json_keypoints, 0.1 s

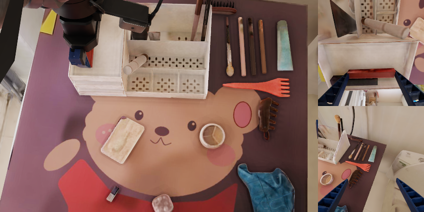R 339 -320 170, 78 20 -59, 27 -96 4, 101. L 505 130 112, -1 0 -100, -100 3 1, 90. Camera 159 -6 802, 30 0 -95, 0 -100 0
{"right": {"points": [245.1, -343.2, 241.0, 322.9, -261.5, 168.0, 355.3, -378.0, 172.3]}, "left": {"points": [506.1, 130.3, 232.0, 450.6, 131.7, 112.4, 560.1, 128.6, 111.6]}}

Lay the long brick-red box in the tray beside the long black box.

{"left": {"points": [505.8, 135.2, 231.1, 445.4, 136.3, 111.1, 566.3, 133.9, 111.1]}}
